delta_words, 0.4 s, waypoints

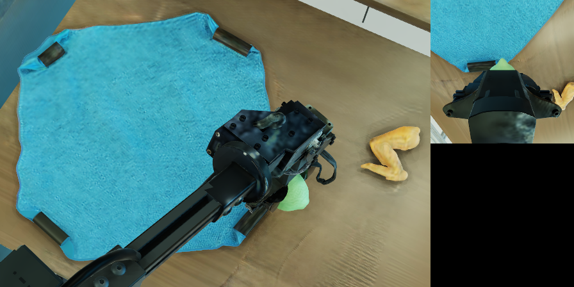R 68 652 198, 1 100 0, 72 -1 70, 41. Camera 710, 0 94 35, 100 0 0

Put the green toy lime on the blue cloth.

R left 47 down 4 away 34 tipnear 1 ccw 1 close 41
